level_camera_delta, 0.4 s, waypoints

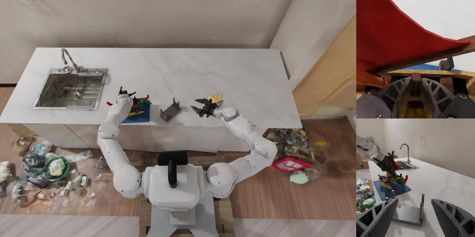R 87 1119 729, -83 21 52, 52 -1 85, 49. L -396 1274 849, -11 82 56, 98 -1 21, 12. Camera 1351, -2 88 48, 100 2 0

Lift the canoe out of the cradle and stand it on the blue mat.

R499499500500499501501 L498508502500499501488
